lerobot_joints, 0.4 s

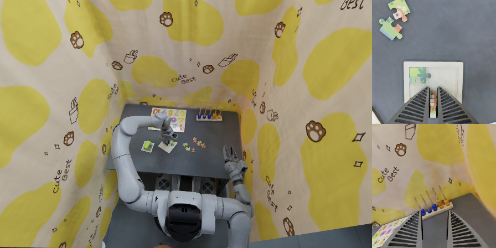R joints -141 -3 23 -153 44 -24 7, 426 -262 212, 97 16 -17, 7 -91 -41, 47. L joints -24 27 142 -88 -34 11 -49, 523 170 20, 0 -1 -100, -87 49 0, 12. Camera -159 3 1384, 54 2 -84, 8 -100 2
{"right_j1.pos": -141.0, "right_j2.pos": -3.0, "right_j3.pos": 22.8, "right_j4.pos": -153.4, "right_j5.pos": 43.8, "right_j6.pos": -23.7, "right_j7.pos": 7.5, "right_grip.pos": 39, "left_j1.pos": -24.5, "left_j2.pos": 27.0, "left_j3.pos": 141.9, "left_j4.pos": -87.9, "left_j5.pos": -33.8, "left_j6.pos": 10.8, "left_j7.pos": -48.8, "left_grip.pos": 10}

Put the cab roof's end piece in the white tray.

{"right_j1.pos": -141.0, "right_j2.pos": -3.0, "right_j3.pos": 22.8, "right_j4.pos": -153.4, "right_j5.pos": 43.8, "right_j6.pos": -23.7, "right_j7.pos": 7.5, "right_grip.pos": 39, "left_j1.pos": -24.3, "left_j2.pos": 27.0, "left_j3.pos": 142.1, "left_j4.pos": -87.3, "left_j5.pos": -33.4, "left_j6.pos": 10.3, "left_j7.pos": -48.9, "left_grip.pos": 11}
